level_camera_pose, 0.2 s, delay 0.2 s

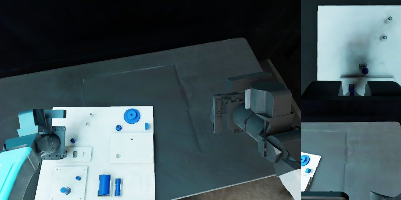R 215 576 242, -16 69 71, 98 1 21, 73. L -288 755 179, 0 93 36, 100 0 1, 7. Camera 794, 1 89 45, 100 -1 0
R554644311484569571598501521073 L428689295500593536600500501007

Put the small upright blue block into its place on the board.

L428687295499593536600500502000
